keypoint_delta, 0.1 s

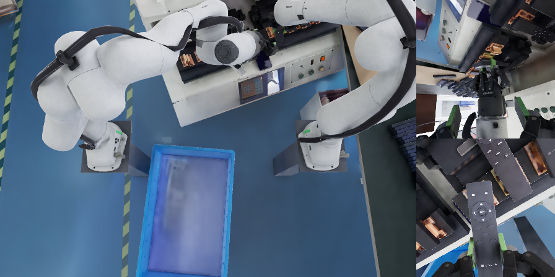R 300 1130 753, -10 100 0, 99 10 -13, 35. L 208 981 621, 47 68 56, -77 1 64, 82. Camera 1258, -1 97 23, 100 1 0

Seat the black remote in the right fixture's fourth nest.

R496511503539504515469497529 L481490484493501504503502499
